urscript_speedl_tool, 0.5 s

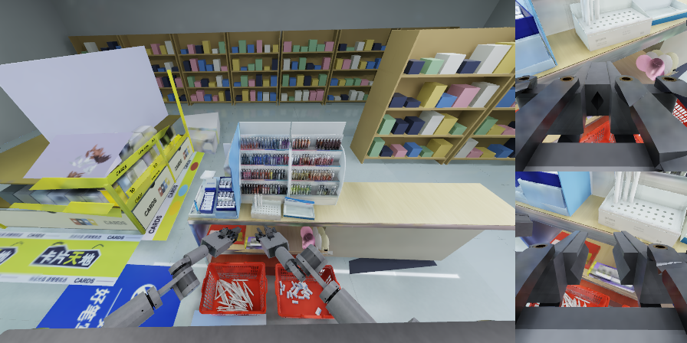R 8 774 494, -29 55 78, 94 0 35, 25. L -120 800 508, 48 51 72, 83 -1 -55, 0. Base. Camera 886, -1 63 78, 100 2 0

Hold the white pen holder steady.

speedl(in_tool([0.000, 0.000, 0.000, 0.00, 0.00, 0.00]), a=5) # right
rq_move(162) # right
speedl(in_tool([0.000, 0.000, 0.000, 0.00, 0.00, 0.00]), a=5) # left
rq_move(255) # left
set_base([0.050, 0.003, -0.007])
